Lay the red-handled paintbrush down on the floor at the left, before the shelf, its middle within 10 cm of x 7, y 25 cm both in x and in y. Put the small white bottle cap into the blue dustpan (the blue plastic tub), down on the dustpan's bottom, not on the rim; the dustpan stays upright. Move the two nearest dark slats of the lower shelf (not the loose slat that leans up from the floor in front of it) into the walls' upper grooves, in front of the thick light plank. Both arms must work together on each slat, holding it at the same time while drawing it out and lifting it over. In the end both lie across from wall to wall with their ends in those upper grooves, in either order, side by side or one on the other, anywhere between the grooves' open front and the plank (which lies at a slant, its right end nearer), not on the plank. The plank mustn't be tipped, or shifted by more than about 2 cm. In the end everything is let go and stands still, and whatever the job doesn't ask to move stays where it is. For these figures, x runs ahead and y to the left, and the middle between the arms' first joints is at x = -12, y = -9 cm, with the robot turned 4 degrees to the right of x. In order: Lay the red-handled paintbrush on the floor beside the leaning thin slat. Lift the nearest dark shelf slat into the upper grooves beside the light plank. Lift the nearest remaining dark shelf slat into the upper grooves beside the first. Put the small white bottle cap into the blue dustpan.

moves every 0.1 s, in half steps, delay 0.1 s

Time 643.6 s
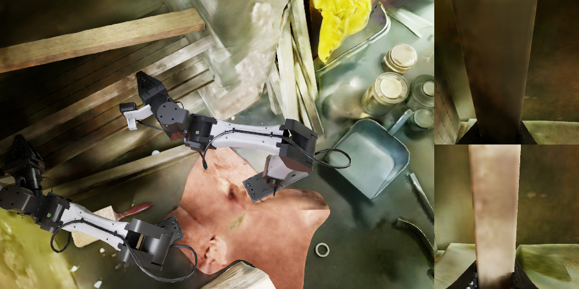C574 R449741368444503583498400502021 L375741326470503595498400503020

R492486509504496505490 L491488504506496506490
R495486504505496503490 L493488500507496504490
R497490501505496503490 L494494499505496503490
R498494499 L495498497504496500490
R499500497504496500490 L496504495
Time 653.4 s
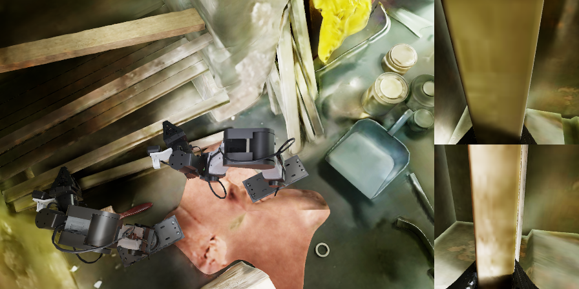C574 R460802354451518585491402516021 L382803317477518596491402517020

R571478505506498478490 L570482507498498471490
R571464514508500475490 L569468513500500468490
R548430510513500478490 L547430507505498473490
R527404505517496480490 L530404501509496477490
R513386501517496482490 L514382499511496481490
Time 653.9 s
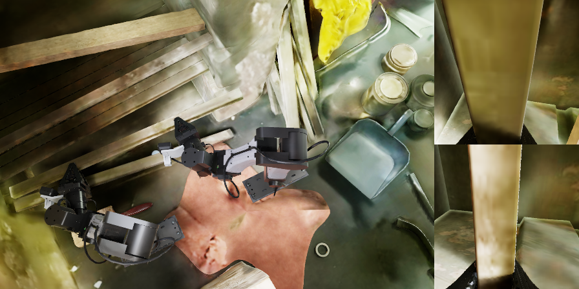C574 R470792354452517586492401515021 L392792319478517596492402516020

R503370499518498485490 L503368499514498485490
R499364497518498485490 L498360499513498487490
R504364498518498485490 L499358497514498488490
R505362496518498490490 L502354497513498489490
R506360497517498491490 L505350496511498493490
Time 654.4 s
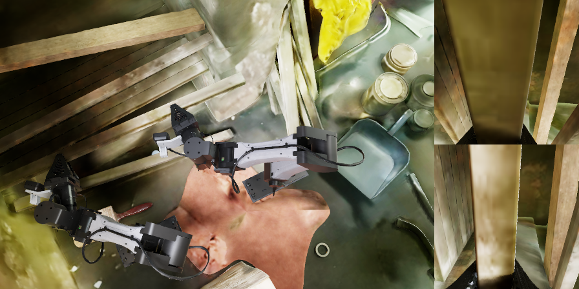C574 R469764355451509587495400507021 L391765319478509597495400508020

R509358496513500498490 L509348496512502500490
R513356498511502504490 L516352496511506504490
R497390489510502503490 L503388488509506505490
R482418480506500506490 L489416480506506506490
R456452469503494502490 L463452471502498504490
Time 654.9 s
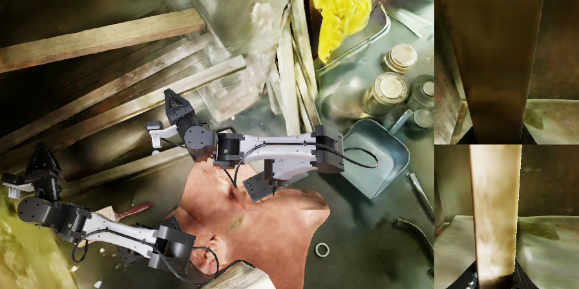C574 R468739355451501587499400501021 L390739319478502598499400501020

R434472463502486501490 L441476465502490501490
R437480465502484501490 L444486469502488501490
R445488486501480503490 L455490483502484501490
R452490507502478504490 L465488496502482504490
R457490526503478506490 L475486506504482505490
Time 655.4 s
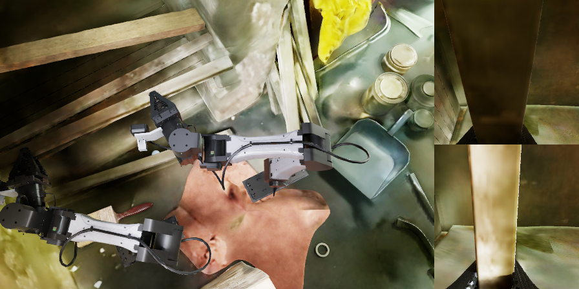C574 R459737353449502586498400501021 L381738316476502597498400501020

R459490534503480506490 L476486509503482506490
R468488527503484506490 L482488508504484505490
R474494520504488505490 L486494504504488505490
R482498515502490504490 L490500501503490502490
R486502512503492502490 L493506500503492502490
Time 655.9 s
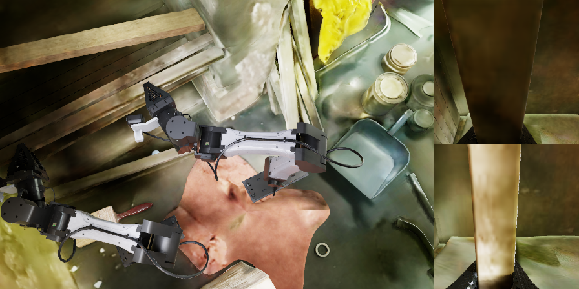C574 R454739359445501583500400501021 L379738319471502596499400501020

R489502510503494502490 L496506500503494502490
R492504505 L496506495503494502490
R495508501503496502490 L496506495503494502490
R496510500 L497508494
R496512500503496499490 L497510494503496499490
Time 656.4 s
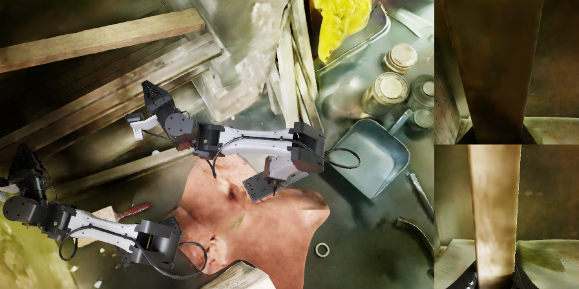C574 R453741361444502583499400501021 L378741319470502595498400502020

R497510501 L499510495
R496508500 L499508495
R496508500 L497508494
R496508500 L497508494
R496508500 L497508494
R496508500 L499508495
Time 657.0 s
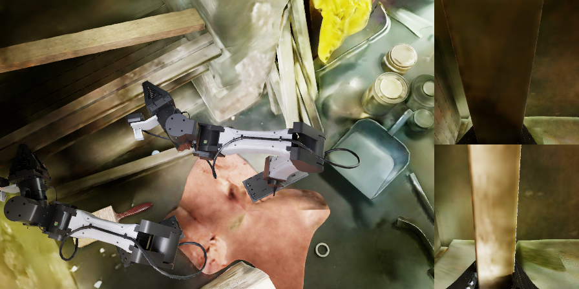C574 R453741361444501583499400501021 L378741319470501595499400501020

R497506498 L497508494
R497504498 L499506495
R497504498 L499506497
R498504499 L501506498
R498504499 L501506498
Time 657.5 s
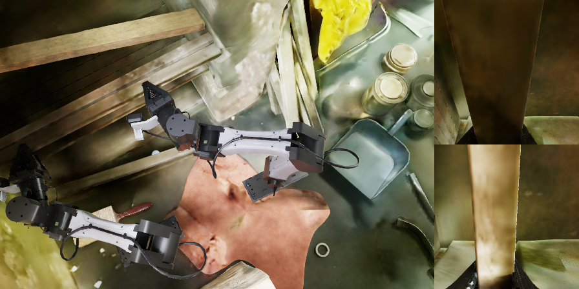C574 R453742361443500582500400500021 L378741319470500595500400500020

R498504499 L501506498
R499504497 L501506498
R499504497 L501506498
R499504497 L501506498
R499504497 L501506498
R499504497 L501506498
R499504497 L501506498
R499504497501500498532 L501506498499500497540
R500504496501500498532 L501506498499500497540
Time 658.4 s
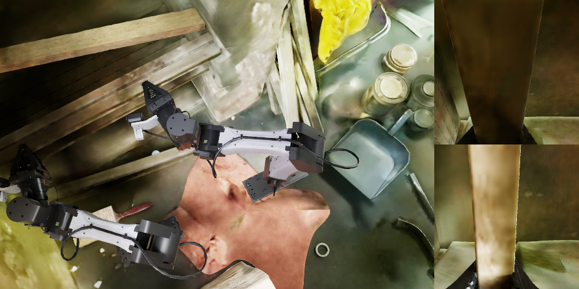C574 R453742361443500582499400500023 L378742319469500595499400500024

R518504478498504499526 L520506482498504496540
R537490464497510510500 L538496467499510502513
R549490445492510518500 L553492453499514502507
R557496438486510524500 L563492449500518500500
R549520457478510529500 L546470453500510507500
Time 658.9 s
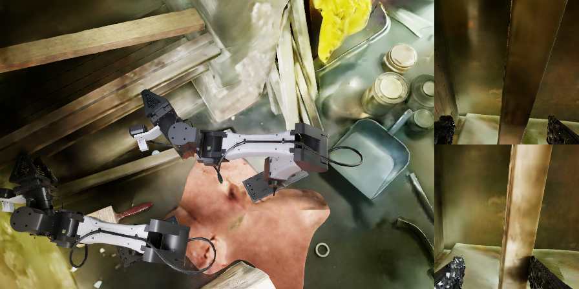C574 R454746353438504579492400499051 L382744312467503595491400500069

R538536476472512532500 L531450456500504516500
R530522497474514533500 L520450474499504518500
R522524499472512535500 L515456490499506518500
R516530500471510537500 L512464503497508517500
R508548498468504535500 L511468504497508517500
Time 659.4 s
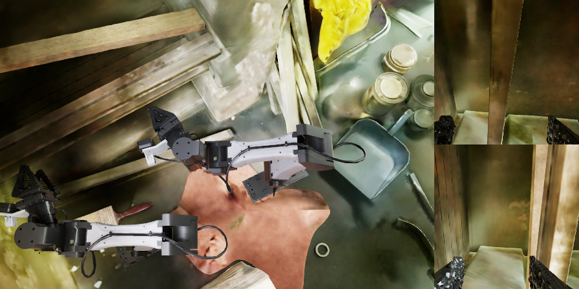C574 R457757347437511577494401510051 L385740304465502594491400499069

R499552497467500536500 L510468503499508518500
R487550499466494538500 L510468503498508520500
R477552503463490539500 L510468503498506520500
R472550512463488539500 L507470504498506520500
R468544518463488539500 L503480502498504515500
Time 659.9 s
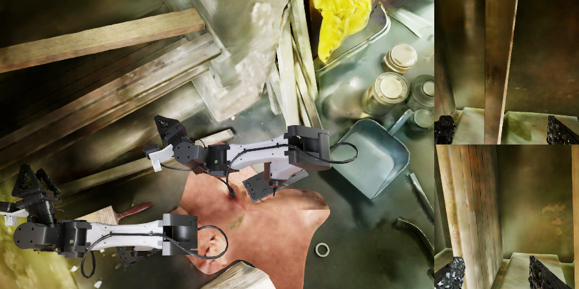C574 R457776346432522570495403525051 L386739305467502594492400499069

R465538524465488540500 L501490503497502512500
R466534526468486539500 L499496502499500506500
R468532527468486539500
R469530526469488537500
R467528520470488536500
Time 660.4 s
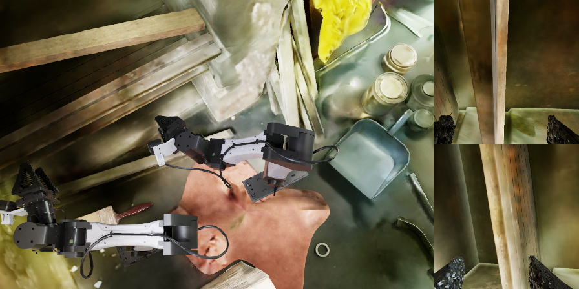C574 R454794351426532559494410542051 L387736305469501595498400500069

R467530517471488534500
R468530518472488532500 L496502500
R469532521471488529500 L496502500
R470530524472488528500 L497502498
R470530524473488526500
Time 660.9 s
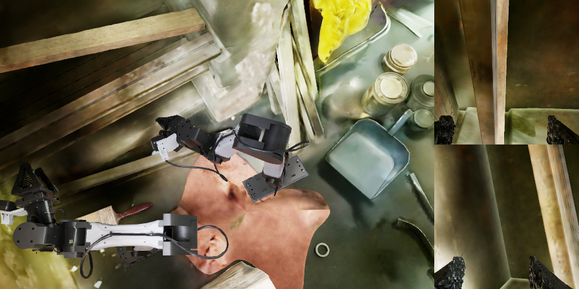C574 R452812355421541546490419557051 L387736305469501595498400500069

R467530525473488526500
R464526525473488526500
R459522529475488527500
R457520533475488527500
R458524531476490525500
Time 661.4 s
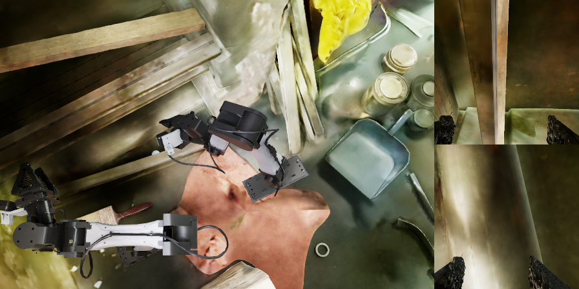C574 R452829358419550530483431570051 L387736305469501595498400500069

R462532529475490522500
R465536528474492520500
R467540529474492517500
R468544527472494512500
R468548523472494509500
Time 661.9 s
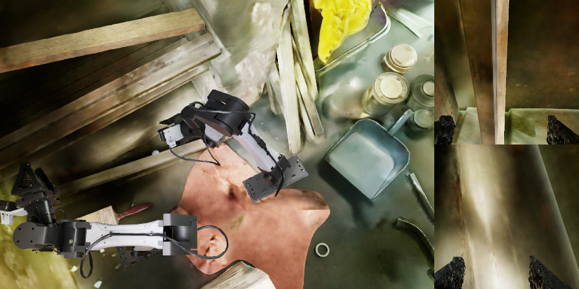C574 R450844362417553514478443579051 L387736305469501595498400500069

R472558516467494504500
R481572509463494497500
R486576504457494491500
R487572499454494487500
R488560493455496485500
